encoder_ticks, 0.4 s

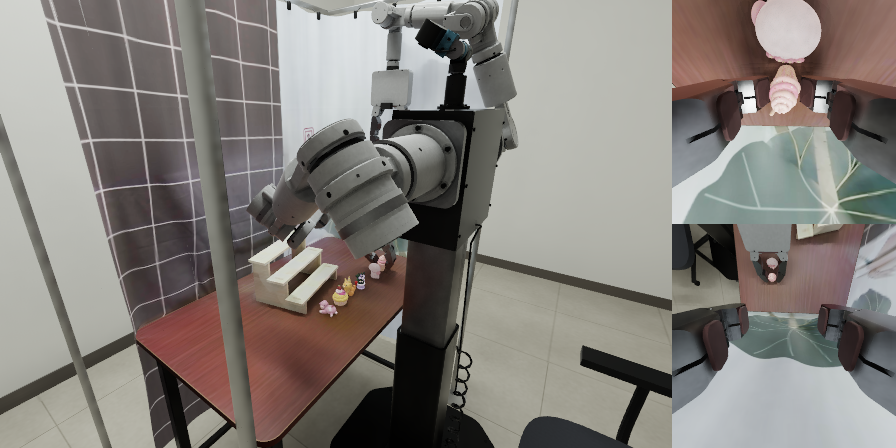R joints 69 106 -100 -65 21 -96 87, 373 -411 491, 0 4 -100, 100 -1 0, 101. L joints -142 -114 -22 58 -50 -68 19, 314 -305 29, 0 -53 -85, 100 0 1, 43. Camera -249 797 651, 55 -76 -34, -81 -59 0
2834,3258,913,1311,2287,953,3042,101,437,750,1803,2704,1481,1277,2261,43

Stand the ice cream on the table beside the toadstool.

2834,3258,913,1311,2287,953,3042,101,437,750,1802,2704,1480,1277,2267,73
